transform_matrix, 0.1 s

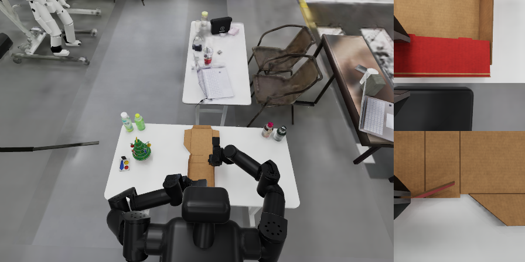R 512 -82 49, 17 0 -99, 1 -100 0, 3. L 301 47 67, -1 -31 -95, -100 -2 2, 62. Camera -103 28 1376, 55 1 -84, 3 -100 1
right matrix: 0.985 0.007 0.171 0.512 0.008 -1.000 -0.003 -0.082 0.171 0.004 -0.985 0.049; gripper: 0.003
left matrix: 0.028 -1.000 -0.012 0.301 -0.949 -0.023 -0.314 0.047 0.313 0.021 -0.949 0.067; gripper: 0.062

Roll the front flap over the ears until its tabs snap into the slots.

right gripper: 0.000
left matrix: -0.027 -0.992 0.125 0.293 -0.950 -0.014 -0.313 0.048 0.312 -0.128 -0.941 0.060
